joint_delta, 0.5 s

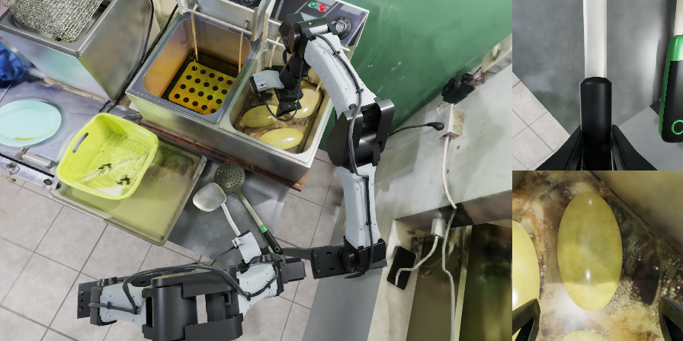R joints 10 145 138 -83 -18 -90, 470 -160 268, -5 31 -95, 98 18 1, 92. L joints -90 134 70 -31 -10 -114, 27 -45 73, 18 8 -98, 40 -92 0, 21. Camera 69 -8 926, 28 -10 -96, -14 -99 6

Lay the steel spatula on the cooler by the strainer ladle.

R498505505492501500501 L489498533451485480479
